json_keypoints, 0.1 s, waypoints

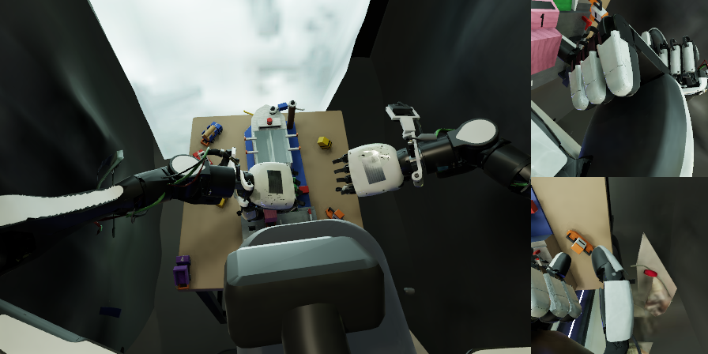R 367 -182 125, -25 0 -97, 5 -100 -1, 27, tips 43 100 66, 46 47 72, 22 75 5, 35 74 -9, 46 75 -28. L 335 13 73, -48 -13 -87, 13 -99 7, 26, tips 39 -99 72, 39 -47 74, 22 -73 14, 35 -74 -2, 50 -73 -16. Camera 22 43 765, 51 -3 -86, -4 -100 1
{"right": {"points": [396.8, -182.1, 241.4, 365.6, -159.1, 125.4, 367.8, -205.9, 125.0], "thumb": [43.4, 99.5, 65.7], "index": [45.6, 46.9, 71.5], "middle": [21.7, 74.5, 5.1], "ring": [34.9, 74.4, -8.9], "little": [46.2, 74.7, -28.1]}, "left": {"points": [392.9, 28.5, 177.6, 338.3, -9.0, 75.0, 332.4, 36.0, 71.8], "thumb": [39.3, -99.1, 71.8], "index": [39.0, -47.4, 73.6], "middle": [21.9, -73.2, 13.7], "ring": [35.5, -73.9, -1.9], "little": [50.5, -73.2, -16.0]}}

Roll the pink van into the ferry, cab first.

{"right": {"points": [396.7, -183.0, 240.9, 364.9, -157.8, 125.1, 367.7, -209.1, 124.5], "thumb": [43.4, 98.7, 65.5], "index": [45.6, 47.0, 71.5]}, "left": {"points": [422.9, 28.7, 173.4, 365.9, 4.0, 70.3, 363.4, 23.8, 68.9]}}
